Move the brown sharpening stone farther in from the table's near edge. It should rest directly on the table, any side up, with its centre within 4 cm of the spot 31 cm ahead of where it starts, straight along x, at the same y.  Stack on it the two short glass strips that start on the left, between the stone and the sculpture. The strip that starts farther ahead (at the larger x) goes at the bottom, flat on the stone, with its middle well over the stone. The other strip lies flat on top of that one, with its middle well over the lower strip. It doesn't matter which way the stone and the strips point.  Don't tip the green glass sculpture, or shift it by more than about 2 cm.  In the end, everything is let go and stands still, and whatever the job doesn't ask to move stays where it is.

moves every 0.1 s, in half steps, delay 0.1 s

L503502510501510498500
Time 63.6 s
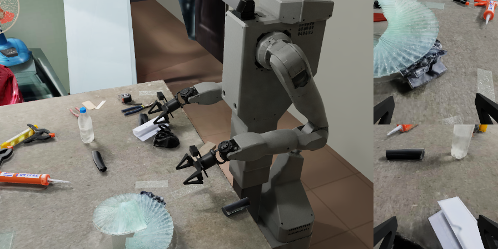C534 R458797702414541470466498594089e609780750 L497792585412536470466496594089e645781643

R499496497 L505504521501518496500
R499496497 L510506531501528492500
L514508537500534489500
L515510541500538489500
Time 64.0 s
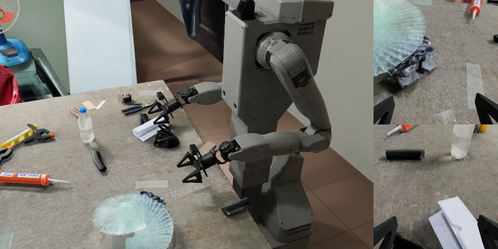C534 R458797702414541470466498594089e609780750 L497792591410540486482495598089e648781636

L515510540500538489500
L515510541500540489500
L515508541498540489500
L515508540495538490500
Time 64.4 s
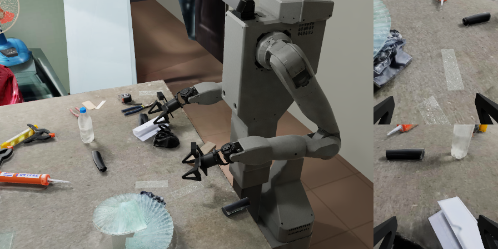C534 R458797702414541470466498594089e609780750 L500794600412547510509494599089e653778620

L515508540495538490500
L513508541495540490500
L512508538495540490500
L511506536495538492500
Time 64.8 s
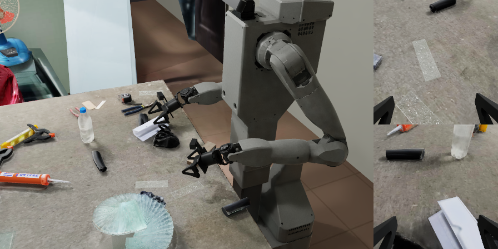C534 R458797702414541470466498594089e609780750 L503795609421552532535495594089e653774603

L513508534493538491500
L512510536493538491495
L513510534490540492495
L510508531489538494500
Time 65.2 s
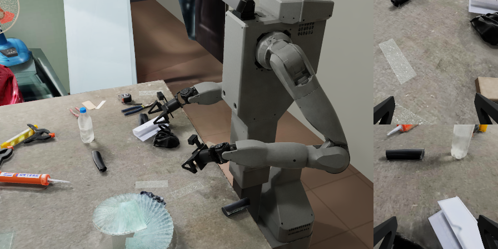C534 R458797702414541470466498594089e609780750 L506797618436558550558495581085e649771587

L510506531489538494500
L510506531489538494500
L508506531489540494500
L507506528489538496500
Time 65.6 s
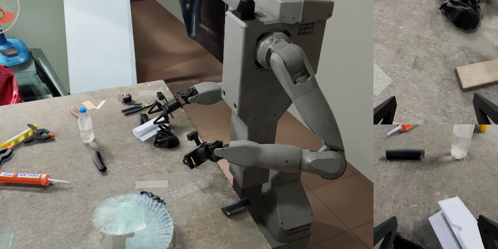C534 R458797702414541470466498594089e609780750 L509799627455564562578494563085e641767574

L505506527490538498500
L506508530490538498500
L507510532488538498500
L504506531487538500500
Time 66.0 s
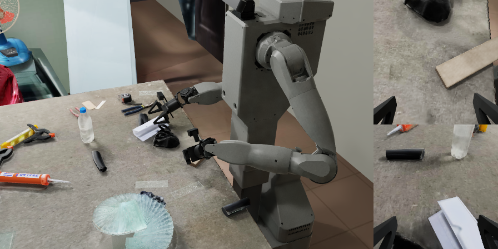C534 R458797702414541470466498594089e609780750 L512801635474569567591495540085e630766566

L504504531489538502500
L502506529489538502500
L504510529489538500500
L503510533489538502495
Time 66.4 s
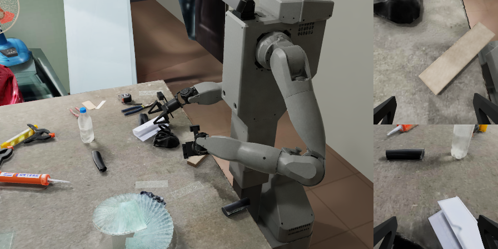C534 R458797702414541470466498594089e609780750 L515804642493575566599496514085e618766562

L500510534490538505495
L503508539492538505500
L505510540492538504500
L505512538490538503500
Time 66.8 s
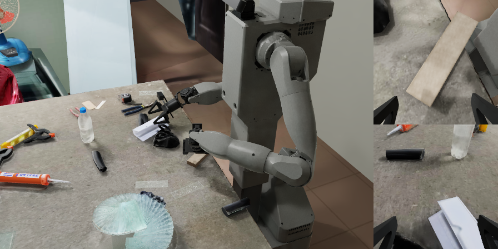C534 R458797702414541470466498594089e609780750 L518807648509579560599498488080e607767562

L503512539490538505500
L501512539491538507500
L502512537494534506500
L499508525496524505500e452494498
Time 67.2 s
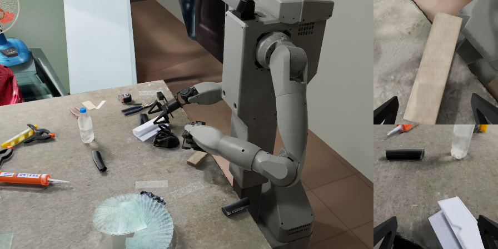C534 R458797702414541470466498594089e609780750 L520810655521583551593499464080e597768564

L501508522497520503500e457488491
L497504514496518505500
L495506509496516505500
L500508511497514503500
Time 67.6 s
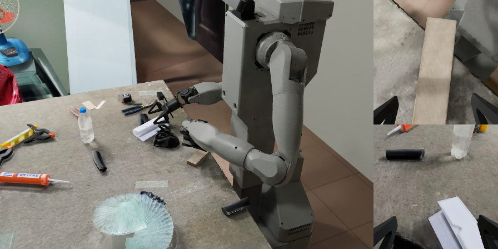C534 R458797702414541470466498594089e609780750 L520811658524585546588500453080e590767564

L505506515497512501500e472490494
L503504514497510501500e469486491
L497502508497512503500
L494504506496512505500
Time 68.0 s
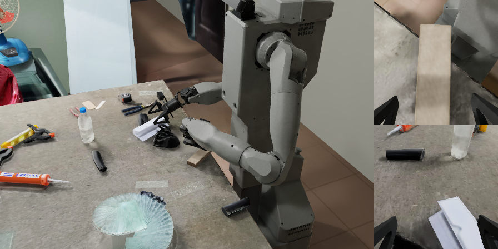C534 R458797702414541470466498594089e609780750 L521812661528586543585500447080e586766564

L500506506499508502500
L503502510e488496498
L503502503e491494495
hold
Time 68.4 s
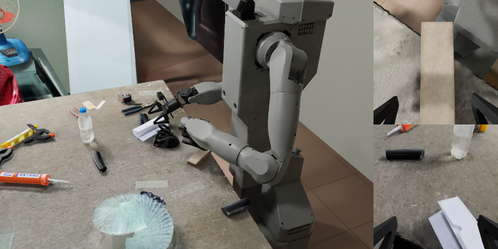C534 R458797702414541470466498594089e609780750 L522813663529586542582500443080e584766564

L497500497
hold
hold
hold
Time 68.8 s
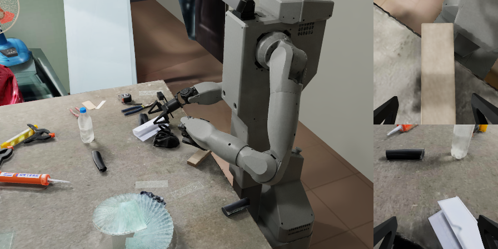C534 R458797702414541470466498594089e609780750 L521813662529586542582500443080e583766564

L507516505500500500495
L512528509499500502495
L514538507500498500495
L518536509
L511530506e498498499
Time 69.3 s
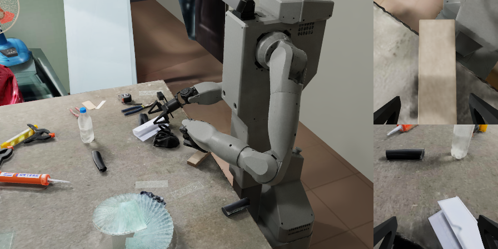C534 R458797702414541470466498594089e609780750 L523819663528586542583500444074e584766564

L507524505e494496498
L502512501
L494506500
L497510501
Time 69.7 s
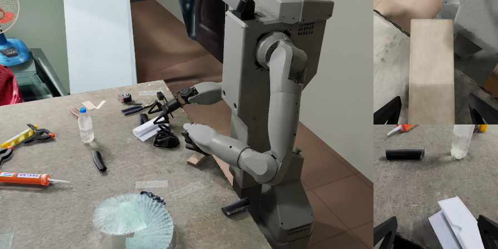C534 R458797702414541470466498594089e609780750 L525822664529586542583500444074e585766564

L499514502
L500516500
L501512503
L502508505
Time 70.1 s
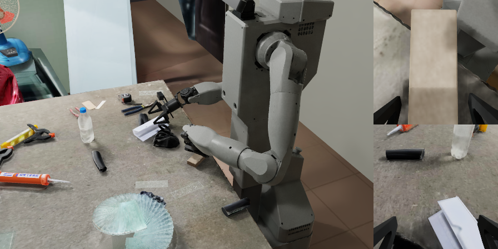C534 R458797702414541470466498594089e609780750 L523825663528586542583500445074e585767564

L502504505
L502502505500500500462
L503502503500500500462
L503502503500500500476
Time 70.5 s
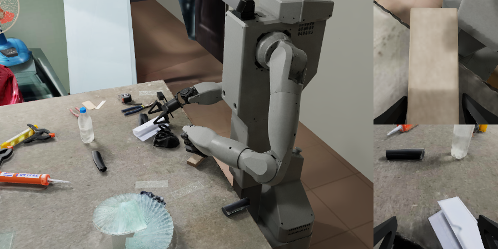C534 R458797702414541470466498594089e609780750 L523825663527586542583500445050e585767565

L503502503500500500486
L503500503500502500486
L503500503500502500486
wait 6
L502484501
L500468500
L492448497
L488428498
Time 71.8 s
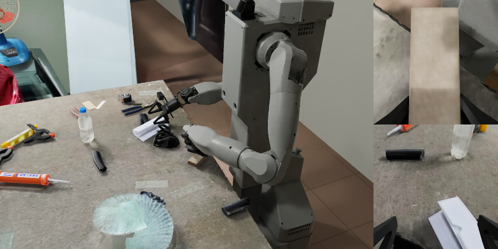C534 R458797702414541470466498594089e609780750 L526823664530586540582498443051e584766564

L462420493
L445424487
L434442483e443470486
L429454485501502503490e436468490
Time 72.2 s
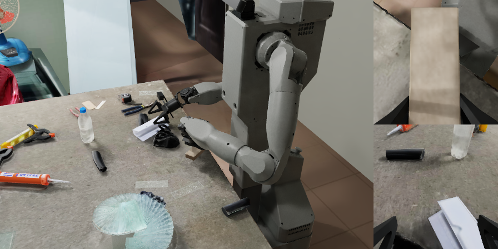C534 R458797702414541470466498594089e609780750 L519812662530586541583498444051e579764563

L417466483
L411474483
L418480485
L422482487502502501490e439474504
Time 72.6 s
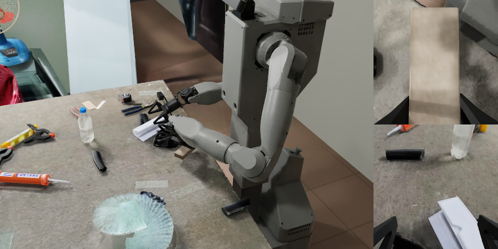C534 R458797702414541470466498594089e609780750 L505810658529587540582498443051e569760563

L421482489e435468502
L411476483503502503490
L406474483502502505490
L414478486
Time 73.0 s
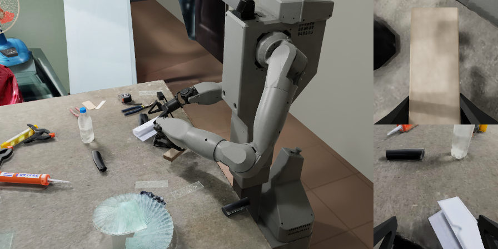C534 R458797702414541470466498594089e609780750 L492810655530587539581498442051e559756565

L421480489e441468511
L419478490503502503490e438462507
L412476483
L404472483502500505490
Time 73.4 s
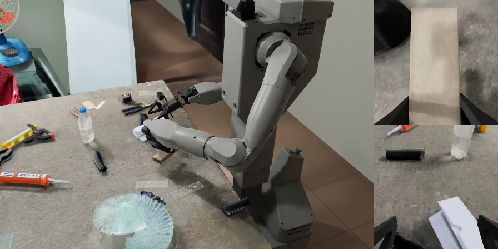C534 R458797702414541470466498594089e609780750 L479811652531587538580497440051e550753568

L413474488
L421478490504502501490e442462519
L419478490e440458519
L410472485502502505490
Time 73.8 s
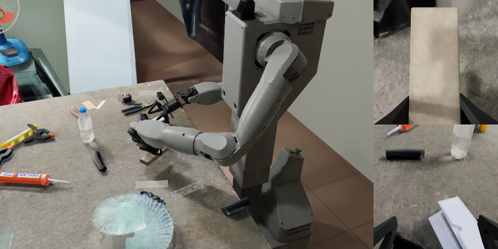C534 R458797702414541470466498594089e609780750 L467812649534586538579496439051e540749573

L409482486502500505490
L419496490
L439520497504502501490e456480539
L455528501e464484534
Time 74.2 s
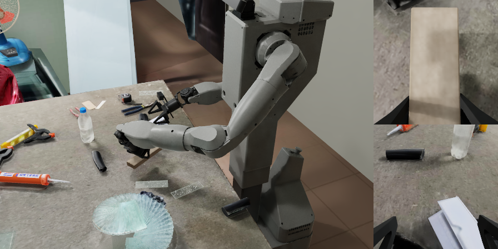C534 R458797702414541470466498594089e609780750 L453815645532587538578498438051e532746580

L466512500
L470504502
L475506504
L480508503
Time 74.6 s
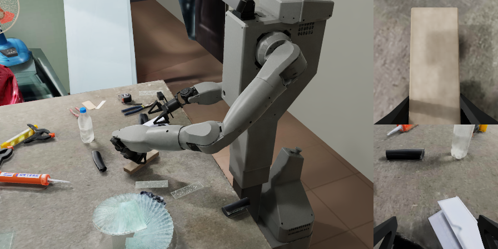C534 R458797702414541470466498594089e609780750 L450822644532587538578498438051e529745584

L487504506
L488502504e489488502
L486498503e489486502
L482498502
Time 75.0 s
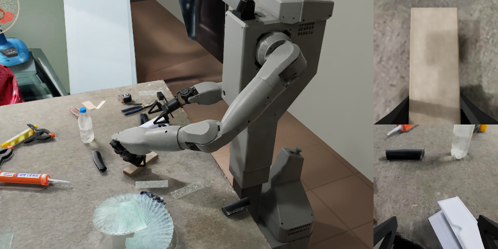C534 R458797702414541470466498594089e609780750 L450825645533587538577498437051e528745586

L485498505
L487502506
L487506506
L485504505503496503490
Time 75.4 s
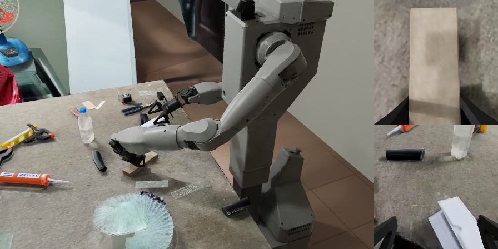C534 R458797702414541470466498594089e609780750 L449825645534586538576498436051e527744587

L487504506502496505490
L488504504502496505522
L488504504502496505522
L492502504503496503518
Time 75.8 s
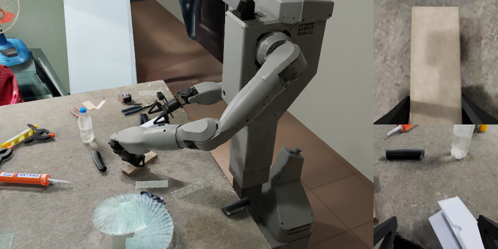C534 R458797702414541470466498594089e609780750 L448826646531587539578501437069e527745588

L496496499
L496496499
L497496497
L497496497
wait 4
L499484497
L496468494
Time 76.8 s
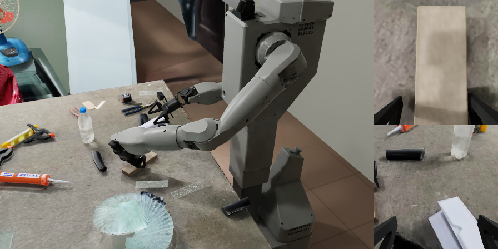C534 R458797702414541470466498594089e609780750 L448826647531586540578501437071e527744587

L493450489500502500500
L488436479497504501500
L498444459494516506500
L508454448490528509500
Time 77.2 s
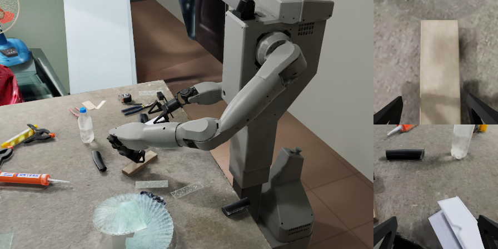C534 R458797702414541470466498594089e609780750 L447815645533587538575500434071e526741583

L519476441489534513500e504458448
L524494439489536513500e508460450
L524498439489538513500
L520492439491536514500
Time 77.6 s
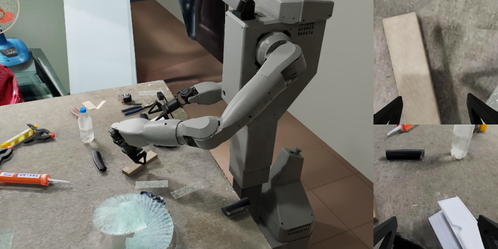C534 R458797702414541470466498594089e609780750 L452813634533592523556501417071e528735575

L525496443493536514500
L527498442493536514500
L528504440493538514500
L525506443495534513500
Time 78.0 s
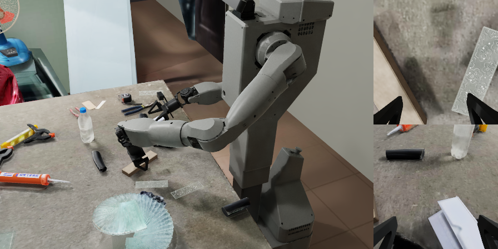C534 R458797702414541470466498594089e609780750 L457813624527596510532501405071e532732567

L518506462497522509500
L515510469497516508500
L513514475498518506500
L513514475499516504500
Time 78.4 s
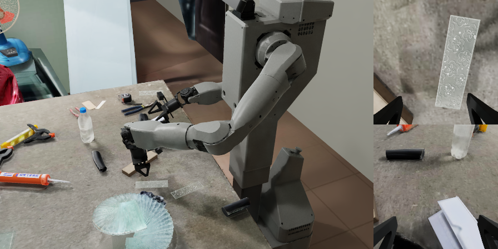C534 R458797702414541470466498594089e609780750 L458814617521598505518501402071e536731562

L514516478499514504500
L512512483499508502500
L511510487499506502500
L509510488501508503500
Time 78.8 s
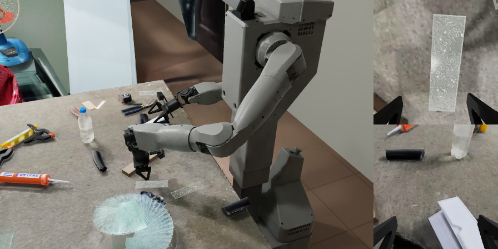C534 R458797702414541470466498594089e609780750 L460816614519598503512500401071e539732560

L509510486499510504500
L510512484499508502500
L509510486499506502500
L504504489
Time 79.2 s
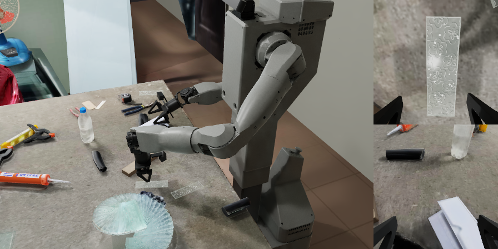C534 R458797702414541470466498594089e609780750 L462819613518598502507501400071e540732558

L496496492
L497496497
L499498496
hold
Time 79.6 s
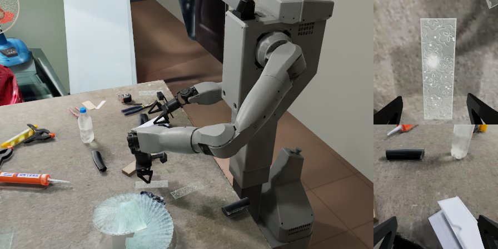C534 R458797702414541470466498594089e609780750 L462818612517599501506500400071e541731558

hold
L508514496
L515528495
L515522495
L518528498
L513528498
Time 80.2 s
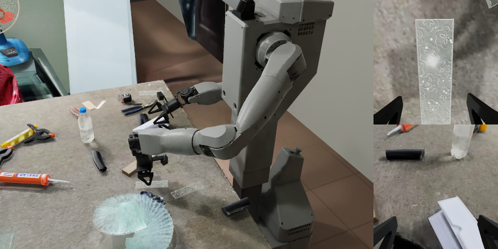C534 R458797702414541470466498594089e609780750 L463822611517599501506500400071e542733558

L511524500501498498500
L510520502
L506518500
L504516501
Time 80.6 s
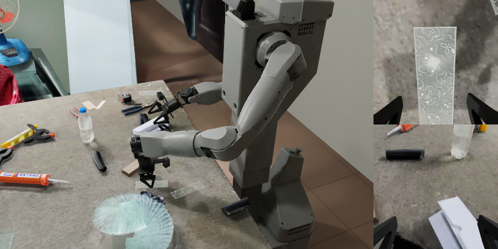C534 R458797702414541470466498594089e609780750 L465825611517599502506501400071e543734558

L504516501
L504514501
L504514501
L503512503
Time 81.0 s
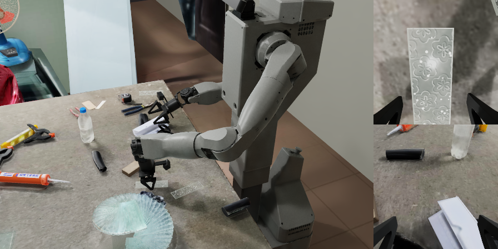C534 R458797702414541470466498594089e609780750 L465827610517599501506500400071e543735558

L501514503
L501510503
L502510501
L501508503500500500460
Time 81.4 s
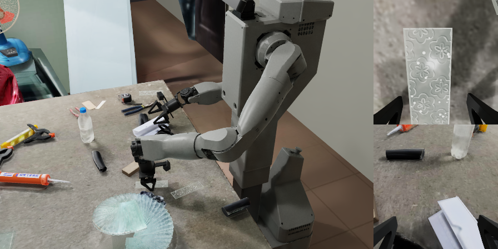C534 R458797702414541470466498594089e609780750 L465828610517598502506501400071e543735558

L501508503500500500460e496496501
L504508501498500499473e496496501
L504508501498500499489
L505508504500498500489
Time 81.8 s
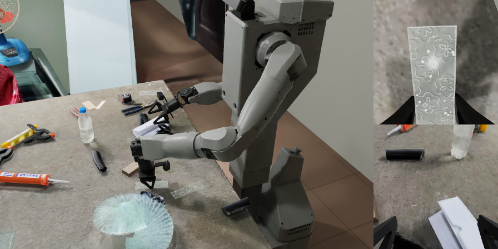C534 R458797702414541470466498594089e609780750 L465828610517599502506501400043e543735558

L506508502500498500489
L506508500
L506506500
L506506500
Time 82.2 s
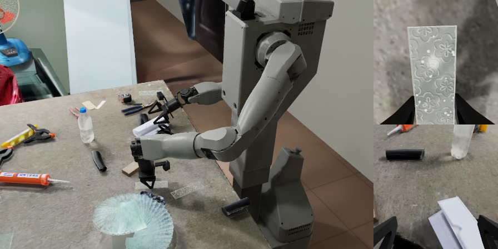C534 R458797702414541470466498594089e609780750 L464828610517599502507501400043e543735558

L506506500
L506506500
L506506500
L506506500
L506506500
L506492502
L506476502
L501456504500496500490
L494438511502494501490
L478426513501488503490
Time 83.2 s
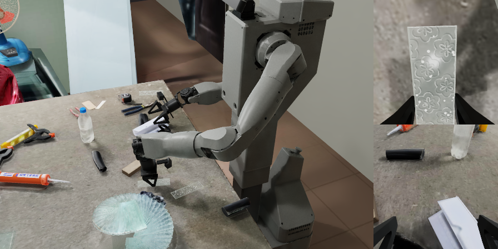C534 R458797702414541470466498594089e609780750 L467824613519598502509501400043e542733558

L472428520499480504490
L469446540499472502490
L470460553501468503490e481508523
L467476562501466503490e480522533
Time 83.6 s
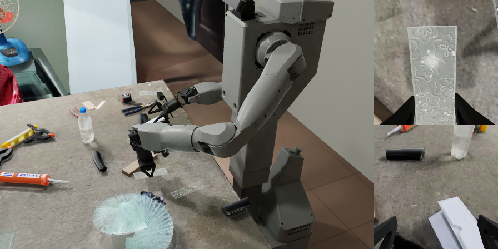C534 R458797702414541470466498594089e609780750 L462813617517599504528499404043e540730558

L472490571504466501490
L479502571503466499490
L474500567501464498490
L469494563502464501490
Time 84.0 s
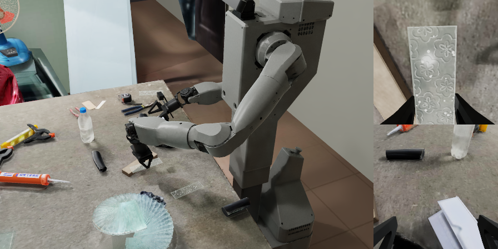C534 R458797702414541470466498594089e609780750 L457813629516598509552499415043e536734565

L472492560501470503490
L480494544502480501490
L483496536502484501490
L485500531502484501490
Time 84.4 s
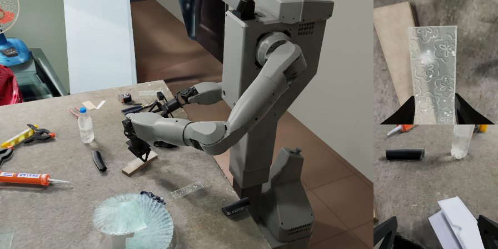C534 R458797702414541470466498594089e609780750 L453813638513598512566500425043e532737571

L486498527500484500490
L489496526502488501490
L488494521501492503490
L490496516501494503490
